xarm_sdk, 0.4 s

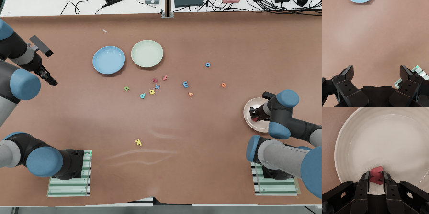R 241 -462 35, 1 0 -100, -38 -92 0, 22. L 337 522 332, 0 2 -100, -68 -73 -2, 85. Camera -50 36 1046, 33 2 -94, 0 -100 -2
right.set_servo_cartesian([241.0, -461.7, 35.1, -179.8, -0.3, -22.5])
right.set_gripper_position(217)
left.set_servo_cartesian([337.4, 522.1, 332.4, -178.9, 0.8, -42.9])
left.set_gripper_position(849)

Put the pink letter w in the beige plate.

right.set_servo_cartesian([237.8, -460.2, 30.4, -179.8, 0.0, -22.3])
right.set_gripper_position(0)
left.set_servo_cartesian([337.4, 522.1, 332.2, -178.9, 0.8, -42.9])
